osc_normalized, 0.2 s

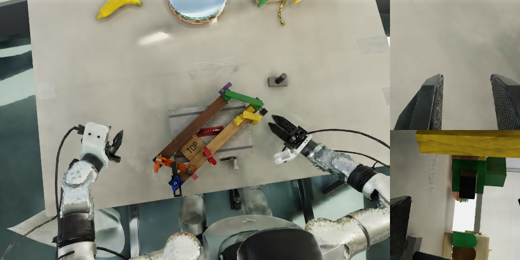R 296 -140 83, 72 67 -18, 12 13 98, 65. L 298 292 170, 70 -30 -65, -39 -92 0, 28. Camera 176 101 833, 16 -2 -99, -10 -99 0

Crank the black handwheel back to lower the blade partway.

[0.037, 0.032, -0.001, 0.010, 0.000, 0.000, 0.44, 0.000, 0.000, 0.000, 0.000, 0.000, 0.000, 0.28]
